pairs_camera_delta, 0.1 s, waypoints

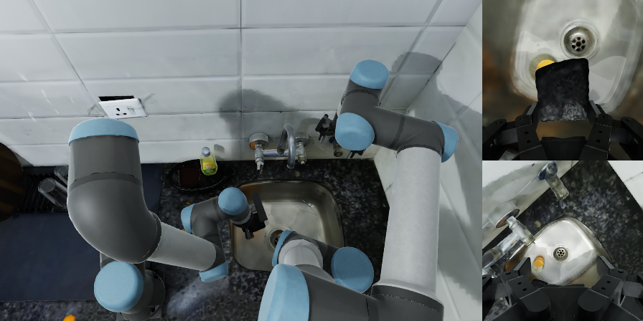R 284 -39 878, 2 51 86, 79 52 -33, 85. L 21 237 1080, 16 43 89, 30 83 -46, 57. Camera 1042, 0 -52 -86

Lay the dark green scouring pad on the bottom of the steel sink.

L: position x=+17 y=+84 z=+59 rotation rx=-5.9 ry=-7.9 rz=+2.2 grip=-10
